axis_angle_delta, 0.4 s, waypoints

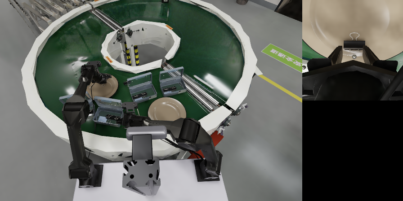R 258 75 53, 42 2 -91, 3 100 4, 37. L 573 293 54, 44 2 -90, -10 99 -3, 38. Camera -128 -18 877, 54 -2 -84, -6 -100 -2

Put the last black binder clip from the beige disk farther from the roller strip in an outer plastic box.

right position: 1.0 -0.2 -1.3; rotation: -0.67 0.33 -0.67 2.3; gripper: 3.8
left position: 0.8 0.1 -1.0; rotation: 0.04 0.69 0.72 0.1; gripper: 3.8
